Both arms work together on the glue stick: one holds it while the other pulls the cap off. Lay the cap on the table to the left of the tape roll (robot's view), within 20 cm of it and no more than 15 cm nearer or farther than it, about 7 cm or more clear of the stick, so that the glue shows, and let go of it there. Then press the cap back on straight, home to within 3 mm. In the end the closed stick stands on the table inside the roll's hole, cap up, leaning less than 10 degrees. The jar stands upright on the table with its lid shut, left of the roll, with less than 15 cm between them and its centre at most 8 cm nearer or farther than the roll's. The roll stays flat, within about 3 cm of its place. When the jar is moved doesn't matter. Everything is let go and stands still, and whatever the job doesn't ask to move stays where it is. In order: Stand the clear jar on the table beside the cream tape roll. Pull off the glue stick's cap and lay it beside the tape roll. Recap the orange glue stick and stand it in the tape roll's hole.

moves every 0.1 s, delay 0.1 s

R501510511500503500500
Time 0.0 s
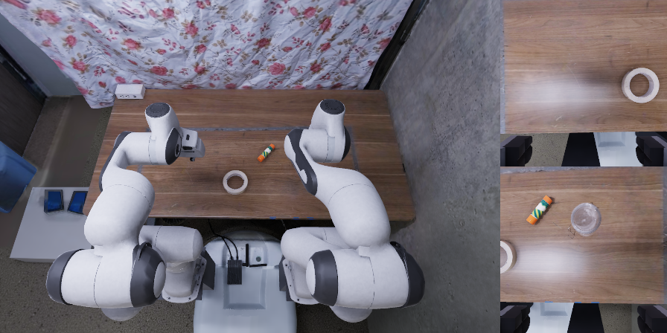C563 R552740383499600499600501500079e551655268 L429743381500600499600500497079e426655267

R501520522500506500500
R502534537500508500500
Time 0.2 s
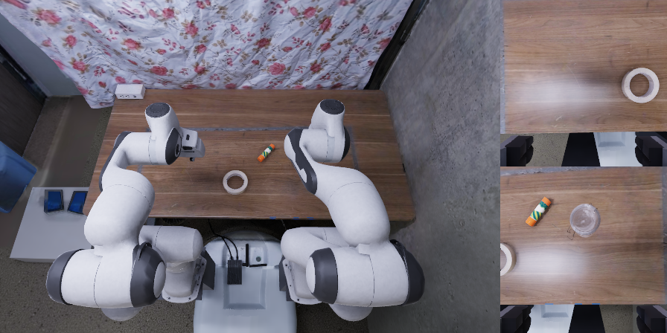C563 R552742385499600500600501497078e551654271 L429743381500600499600500497078e426655267

R502539544500510499500
R502541547500511499500
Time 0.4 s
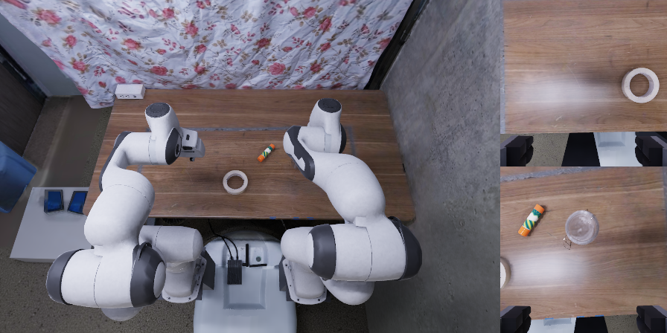C563 R553750392499600499600501490078e551650283 L429743381500600499600500497078e426655267

R502542547500511499500
R503541547500511500500
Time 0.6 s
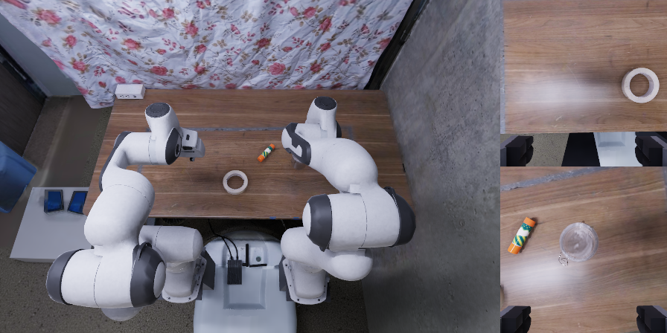C563 R553759402499600499598501482078e551649299 L429743381500600499600500497078e426655267

R503542547500511500500
R502539540500509500500
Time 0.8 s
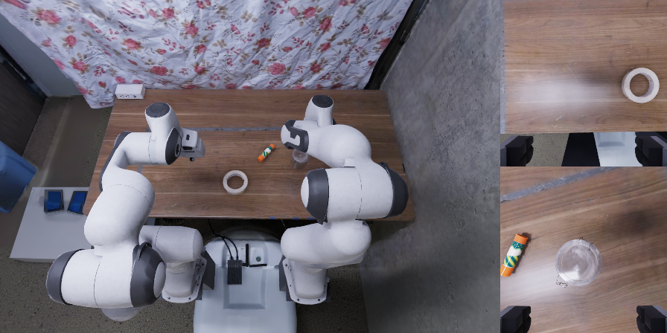C563 R554768411499600500597500474078e551650314 L429743381500600499600500497078e426655267

R501536533501507499500
R501526519501504499500
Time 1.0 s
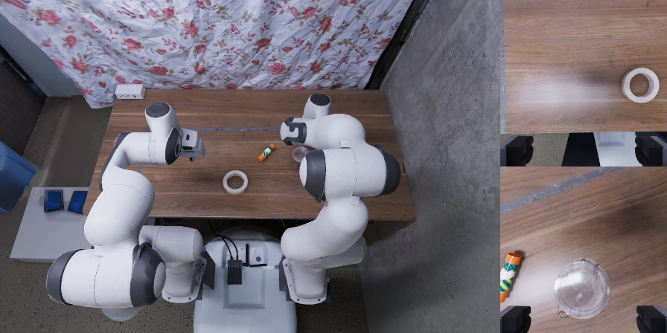C563 R554776419499600500595501468078e552653326 L429743381500600499600500497078e426655267

R501520510500502499500
R500510503
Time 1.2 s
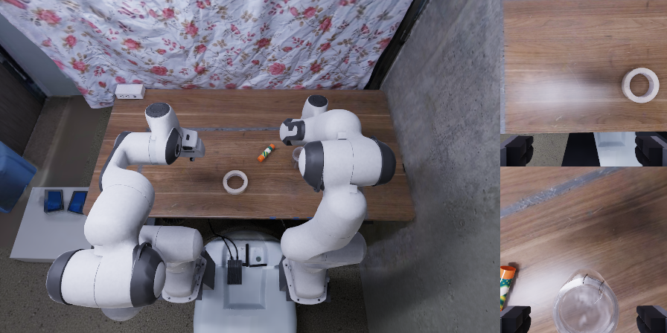C563 R555781422500600500594500466078e552655332 L429743381500600499600500497078e426655267

R500503502
hold
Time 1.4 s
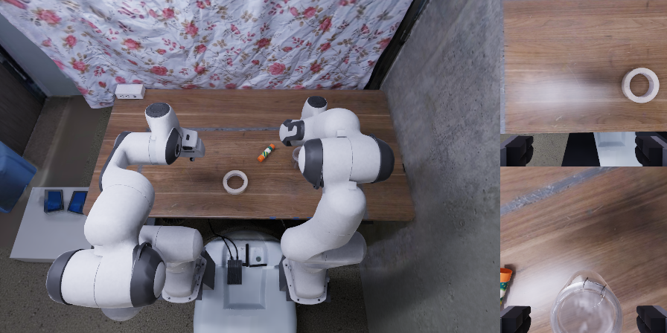C563 R555783423500600500594500465078e552656334 L429743381500600499600500497078e426655267

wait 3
R502509502
R504517505
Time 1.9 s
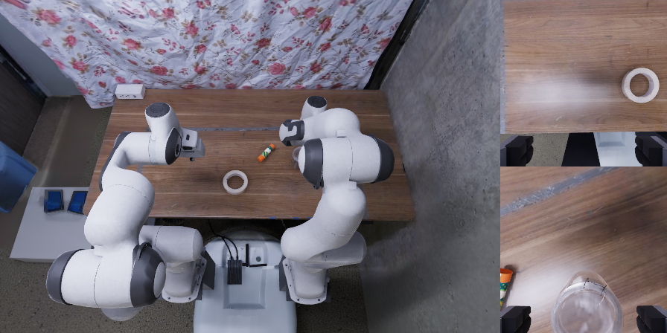C563 R555783423500600500594500465078e552656334 L429743381500600499600500497078e426655267

R504528506
R503531506
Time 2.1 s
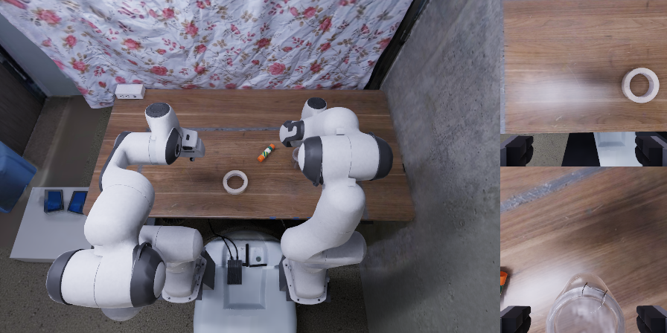C563 R555787424500600499594499465078e552658337 L429743381500600499600500497078e426655267

R501530503
R501528501
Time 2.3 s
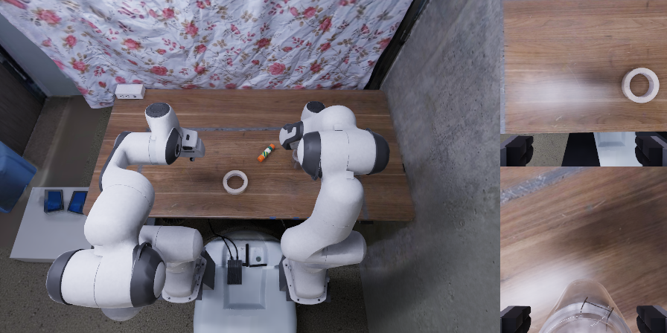C563 R556794424500600499594499465078e553661342 L429743381500600499600500497078e426655267

R500519497
R499512494
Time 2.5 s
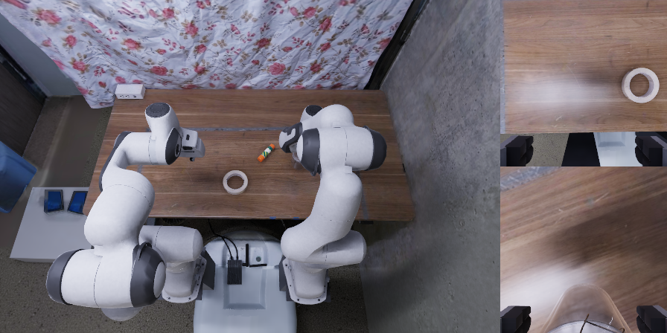C563 R556799424500600499594499465078e553663346 L429743381500600499600500497078e426655267

R497504491
R496502489
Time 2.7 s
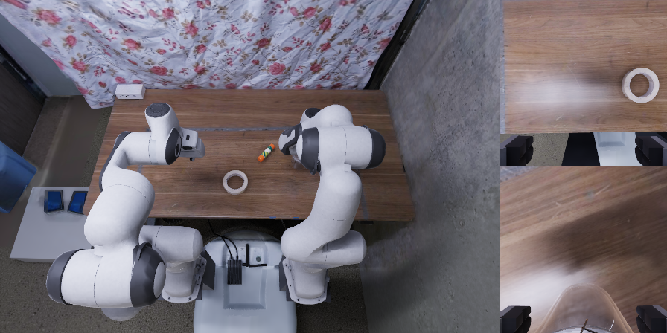C563 R555801423500600499594500465078e553664347 L429743381500600499600500497078e426655267

R496500490
R497500491
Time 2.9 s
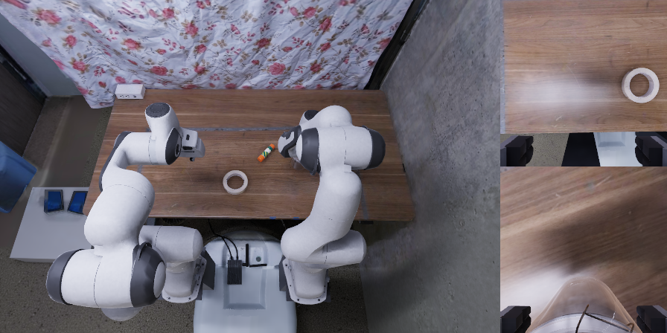C563 R554801420500600499594500465078e552663346 L429743381500600499600500497078e426655267

R498500495
hold
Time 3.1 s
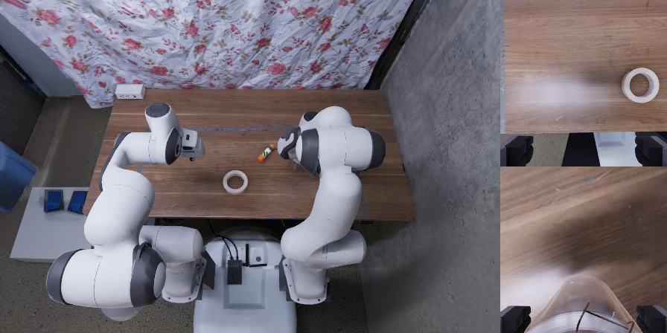C563 R554801419500600499594500465078e552663345 L429743381500600499600500497078e426655267

R500500500501500500495
R501500501500500500495
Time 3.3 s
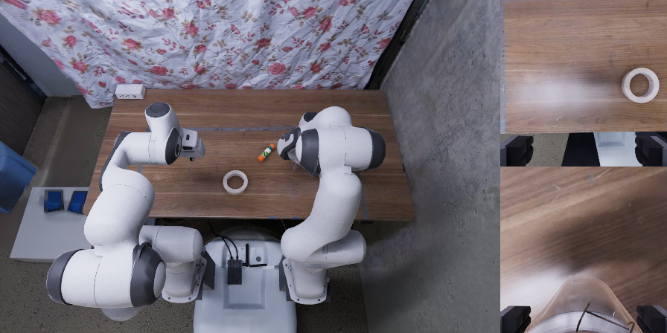C563 R554801419500600500594500465078e552663345 L429743381500600499600500497078e426655267

R501500500500500500495
R500500500500500500506
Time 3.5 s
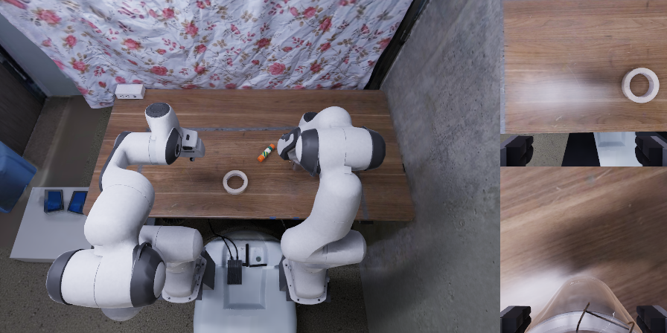C563 R554801419500600500594500465078e552663345 L429743381500600499600500497078e426655267

hold
hold
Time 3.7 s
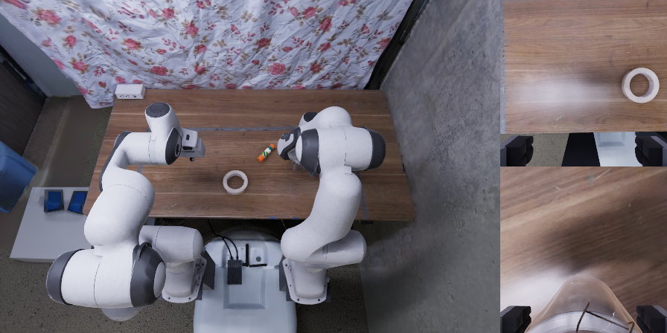C563 R554801419500600500594500465078e552663345 L429743381500600499600500497078e426655267

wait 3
R498491499 L490501501
R495481499 L481501502
R488471496 L468502503
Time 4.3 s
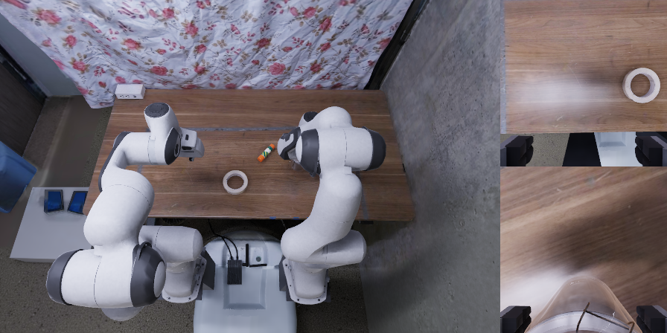C563 R553800419500600500594500465078e552662344 L427743381500600499600500497078e426655267

R482469494 L464503503
R469477490499498500500 L460503504
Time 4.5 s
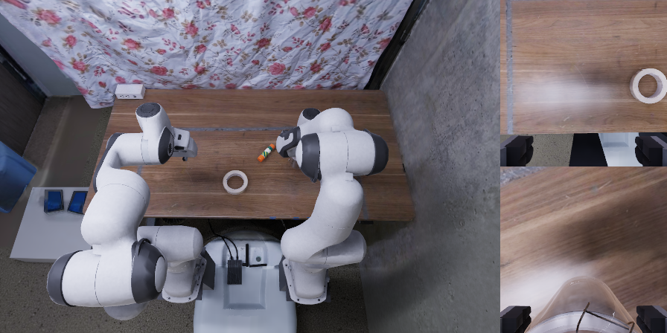C563 R551793418500600500594500465078e551659339 L420743382500600499600500497078e426655268

R460484487500496500500 L459503504
R448494484500495500500 L459503505
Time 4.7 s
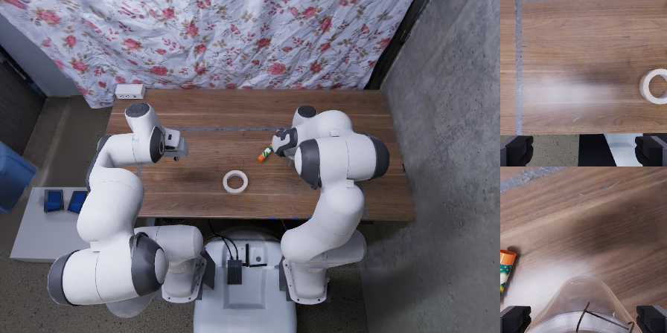C563 R544789416500600500595500467078e549656334 L412744383500600499600500497078e426654270

R444498483500495500500 L459503505
R442501483500495500500 L459503504
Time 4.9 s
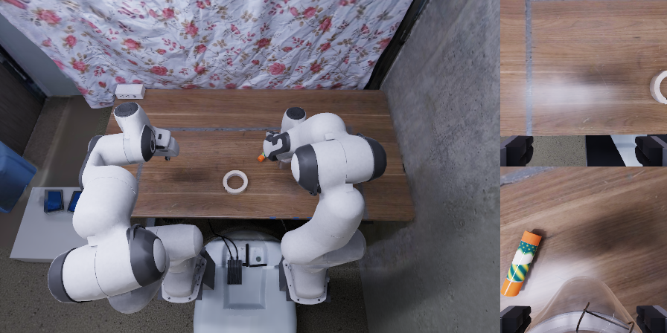C563 R532788413500600500596500471078e547655332 L403744383500600499600500497078e426653273

R442500484500495500500 L459503504
R442499483500495500500 L461503504
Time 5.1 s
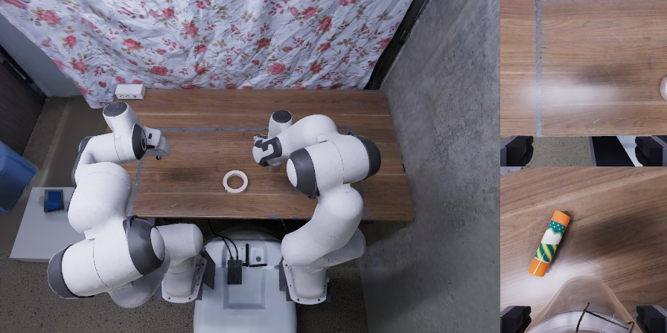C563 R520788409500600500597500475078e544655331 L395745384500600499600500497078e425652276

R441499484500495500500 L462503504
R441500484500495500500 L468502503
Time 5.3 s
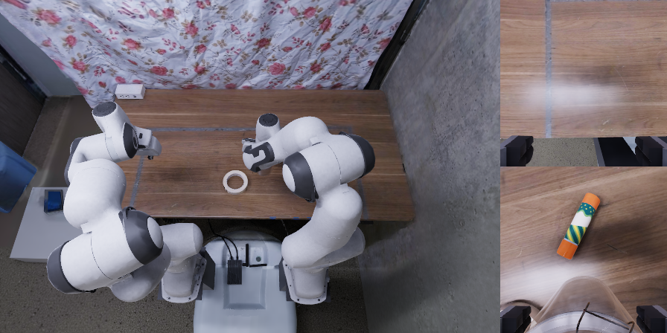C563 R511788407500600500598500478078e541655330 L389745385500600499600500497078e424651279

R442501485499495500500 L474502503
R442501485499495500500 L487501502
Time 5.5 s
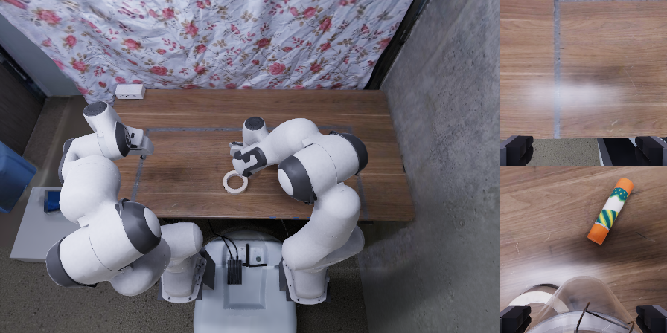C563 R495788402500600501599500483078e537656330 L381746385500600499600500497078e423650283

R442500485499495500500 L496501501
R441501485500494499500
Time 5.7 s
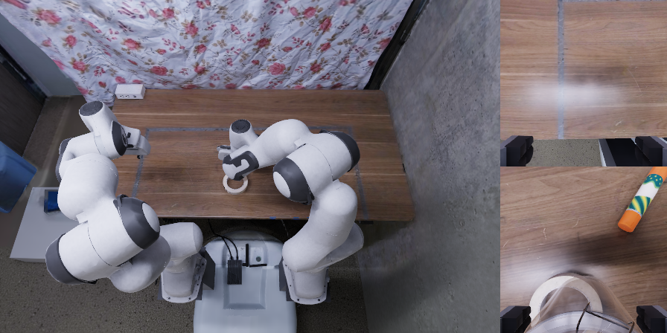C563 R483788399499600500599501487078e534657331 L378746386500600499600500497078e422650284

R441501485500494499500
R443502486500495499500
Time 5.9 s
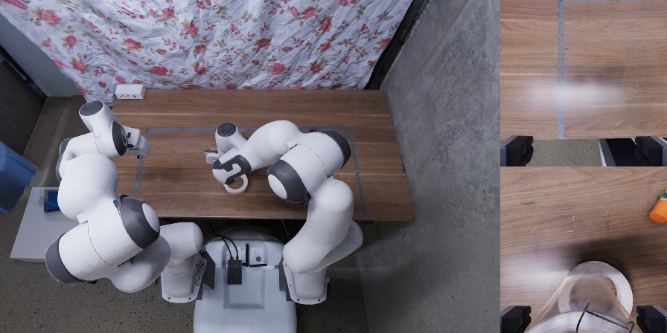C563 R470788395500600500600500492078e530659333 L378746386500600499600500497078e422650284

R446503486499496500500
R456510489500497500500
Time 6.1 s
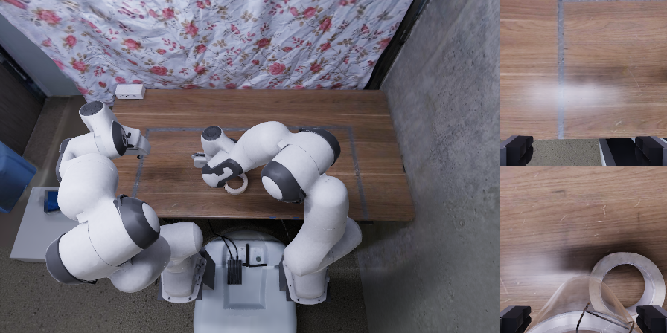C563 R458788392500600500600500496078e526661334 L378746386500600499600500497078e422650284

R463515491500498500500
R477521496
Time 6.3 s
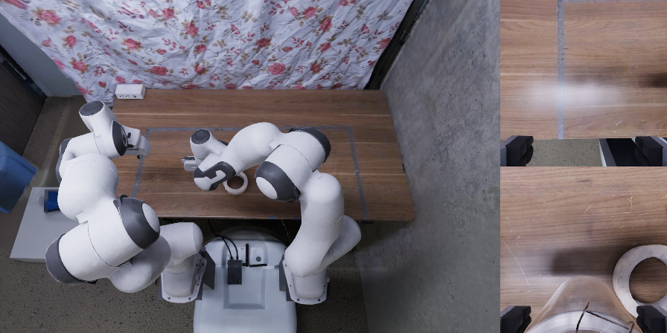C563 R449791389499600500600501498078e521664336 L379746386500600499600500497078e422650284

R484522499
R492519500
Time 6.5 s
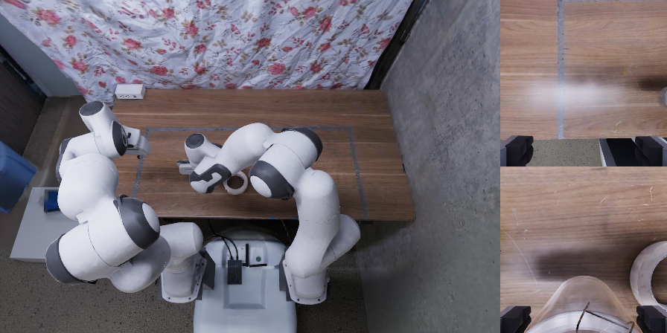C563 R445795388500600500600500499078e518667339 L379746386500600498600500497078e422650284

R494515500
R497509500
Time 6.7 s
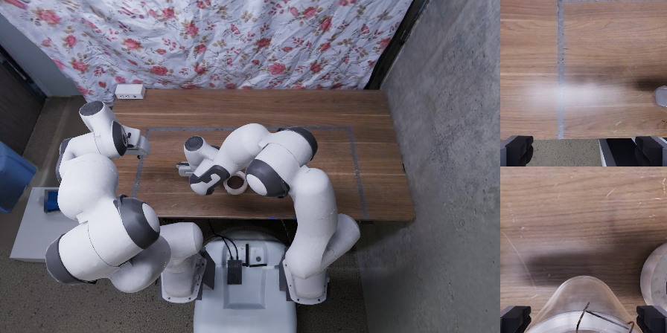C563 R444799388500600500600500499078e516669341 L379746386500600498600500497078e422650284

R499507501
R500505501
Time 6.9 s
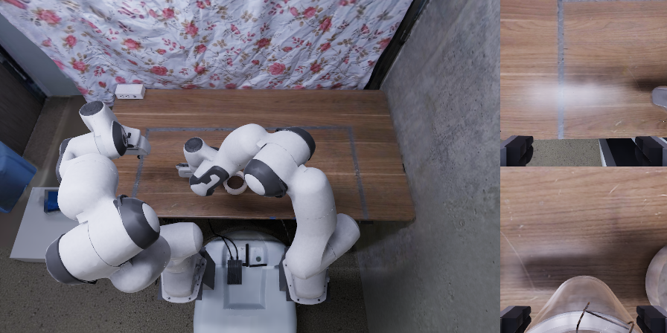C563 R443800388500600500600500499078e515670341 L379746386500600499600500497078e422650284

R499504501
R499502501
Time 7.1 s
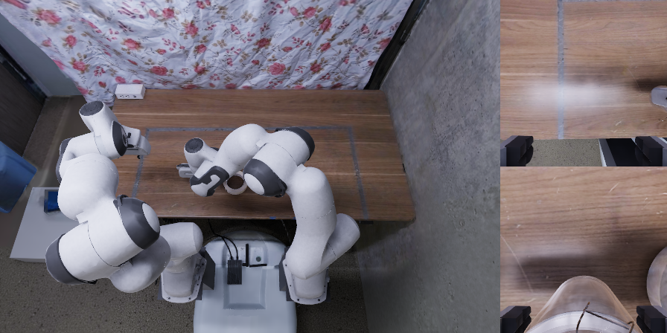C563 R443801388500600500600500499078e515671342 L379746386500600499600500497078e422650284

R499502500
R499502500
R499502500
R499502500
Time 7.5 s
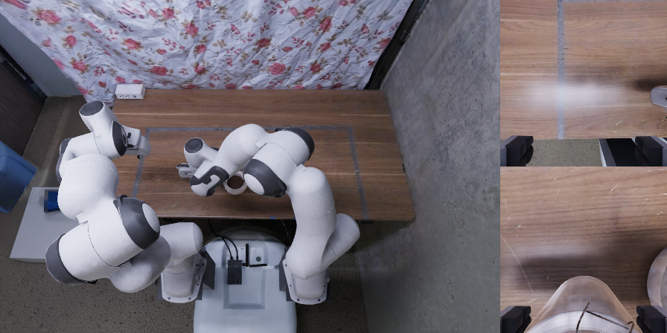C563 R443801388500600500600500499078e514671342 L379746386500600499600500497078e422650284

R500502500
R500502500
R500502500
R500502500500499500514
R500502500
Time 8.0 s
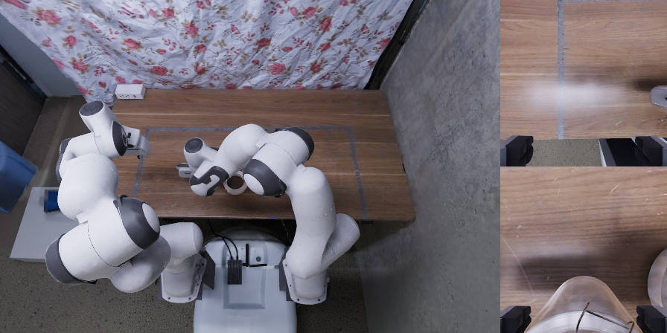C563 R443801388500600500600500499078e514671342 L379746386500600499600500497078e422650284

R500502500
hold
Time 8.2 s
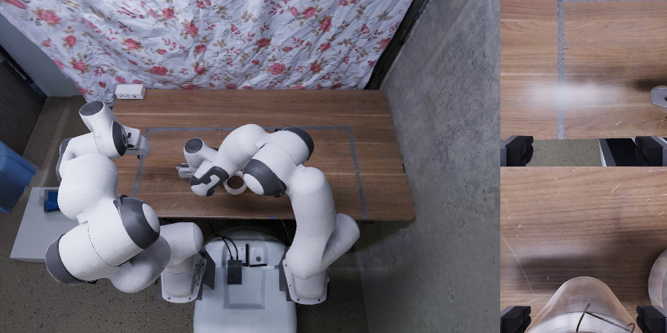C563 R443802388500600500600500499078e514671342 L379746386500600499600500497078e422650284

hold
R500498502
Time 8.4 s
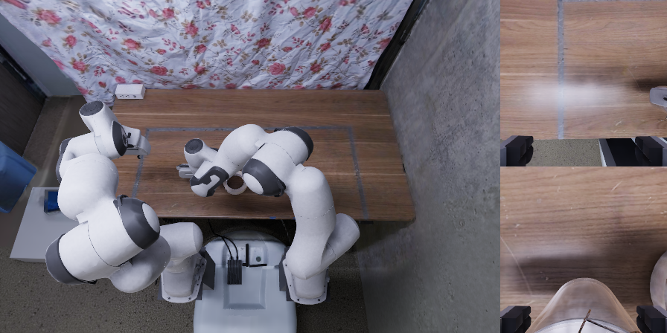C563 R443802388499600500600501499078e514671342 L379746386500600499600500497078e422650284

R501500503
R500498507
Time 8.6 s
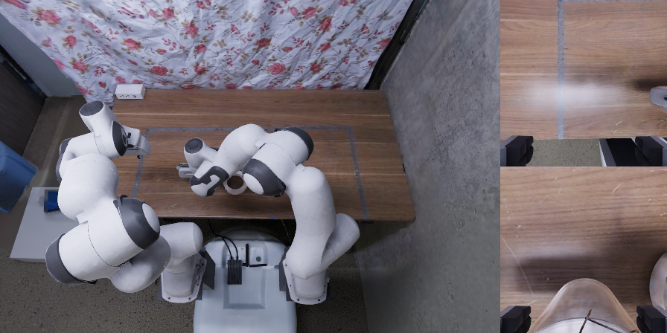C563 R443802389500600500600500499078e514671342 L379746386500600499600500497078e422650284

R500496510
R500483511
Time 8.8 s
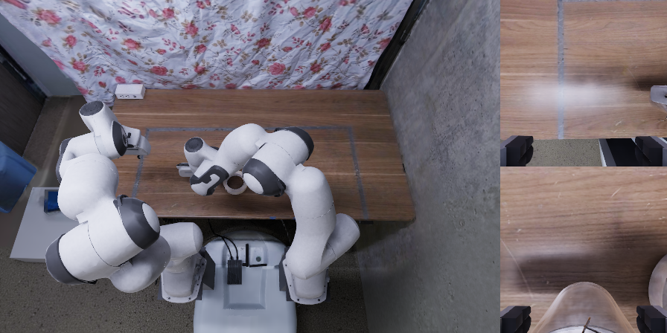C563 R443802390500600501600500499078e514671343 L379746386500600499600500497078e422650284

R500473511
R503460508499498499500
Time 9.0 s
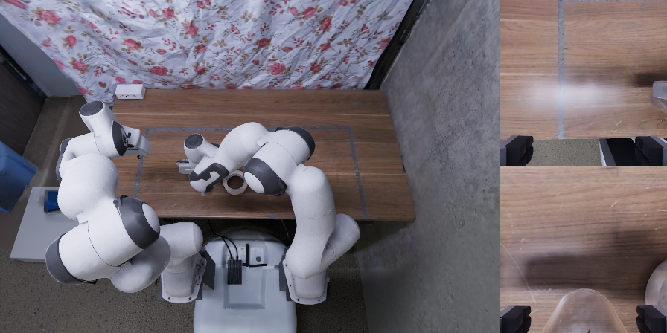C563 R443798393500600501600500499078e515670342 L379746386500600499600500497078e422650284

R506457507499495499500
R515467510499487500500
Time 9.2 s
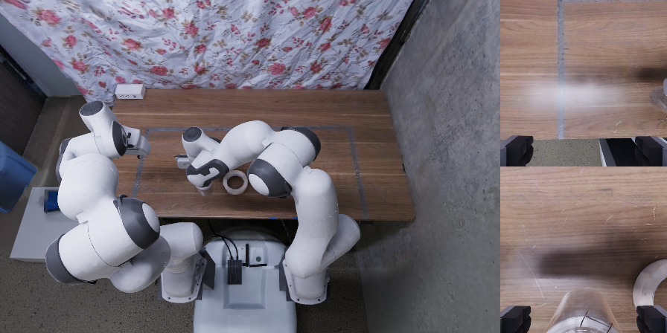C563 R444790395500600501600500502078e519667339 L379746386500600499600500497078e422650284

R523479513499479501500
R535496517499470500500
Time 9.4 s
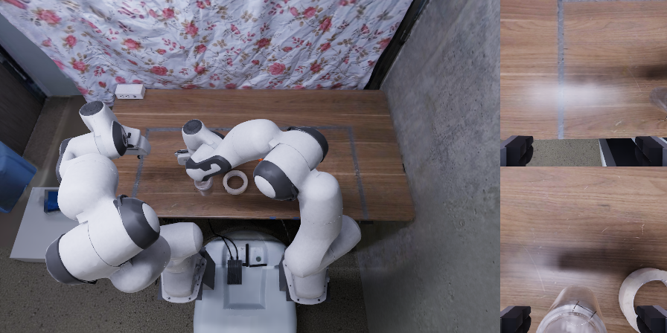C563 R447783397501600501599499514078e522664337 L379746386500600499600500497078e422650284

R539502519499464500500
R542505520499462501500
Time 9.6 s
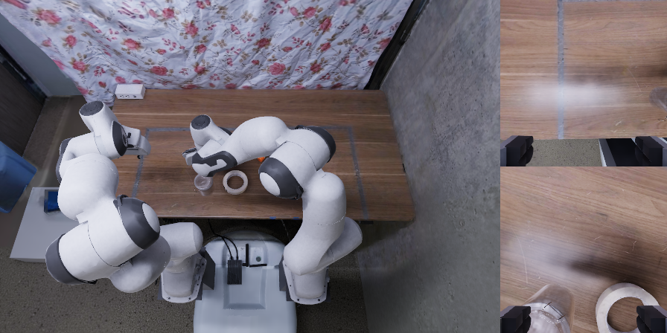C563 R454782401501600500593499538078e526662338 L379746386500600499600500497078e422650284

R542505521500461501500
R542504520500461501500
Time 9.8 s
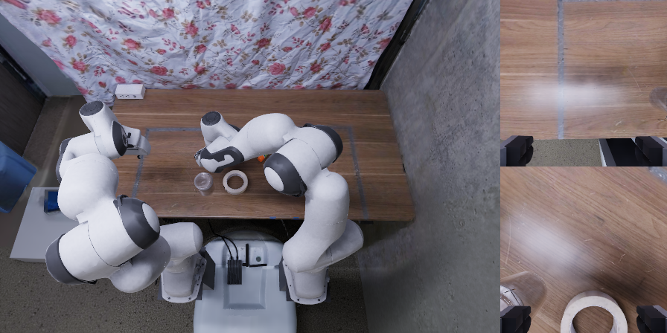C563 R463784406501600500578500563078e530662339 L379746386500600499600500497078e422650284

R541504519500462500500
R541504520500462501500
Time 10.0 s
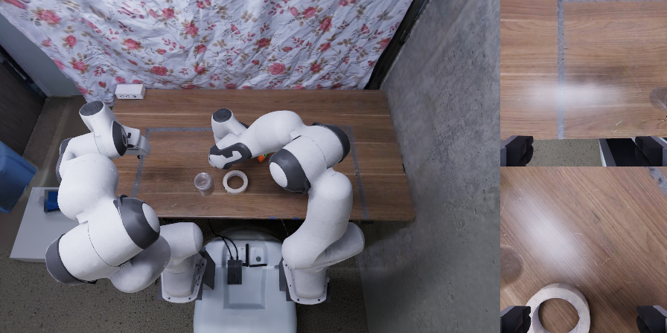C563 R472785410501600500556500583078e534662340 L379746386500600499600500497078e422650284

R542505521500461501500
R542505520499461501500
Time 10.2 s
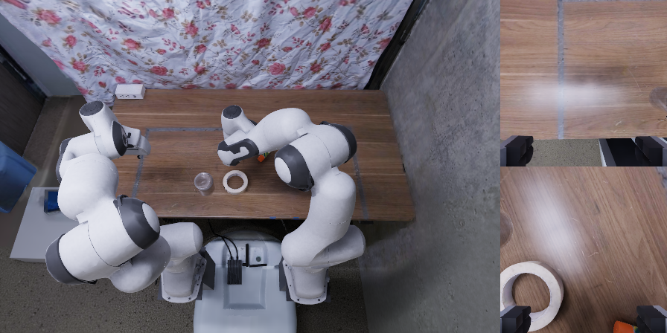C563 R481785414500600500529499596078e537662341 L379746386500600499600500497078e422650284

R541506521500461500500
R540505521500461500495
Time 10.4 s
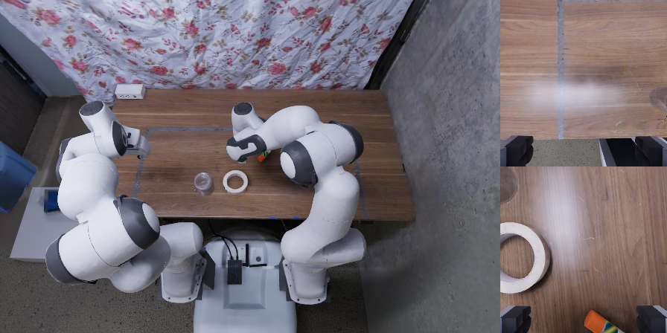C563 R490786419500600500500500600078e541662343 L379746386500600499600500497078e422650284

R540506521500461501495
R540506521499462501493
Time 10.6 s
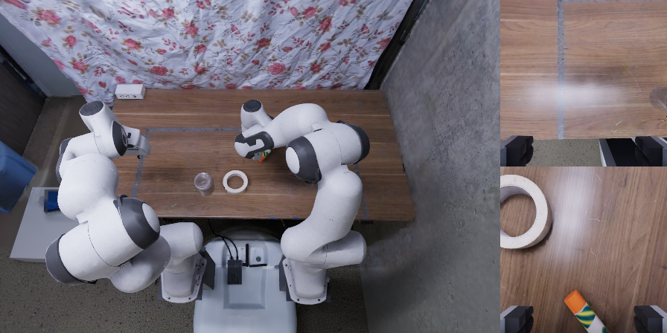C563 R499788423501600500471500596071e545663345 L379746386500600499600500497078e422650284

R539506521500464501493
R530510517500471500493
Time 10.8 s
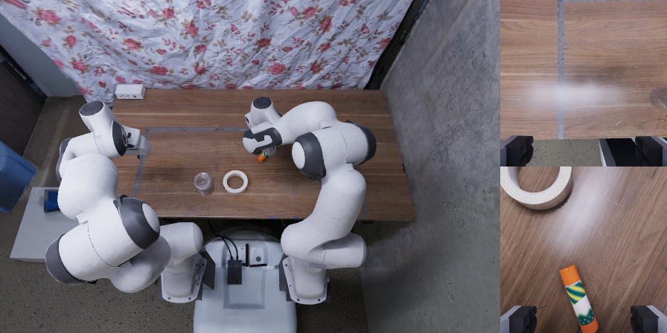C563 R508789427500600500445500584064e550664347 L379746386500600499600500497078e422650284

R522514513500478500493
R510517507500487500494
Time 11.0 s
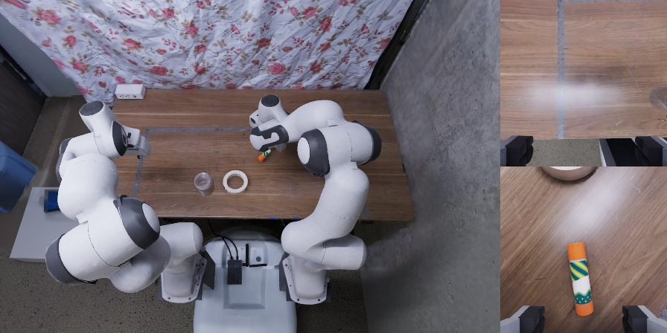C563 R514791430500600500430500571058e553666349 L379746386500600499600500497078e422650284

R505516504500495501493
R501508501500498500508
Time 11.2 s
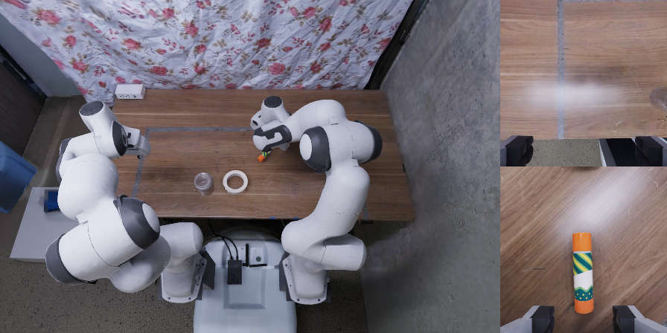C563 R516795432500600500425500566046e555668352 L379746386500600499600500497078e422650284

R500502501
hold
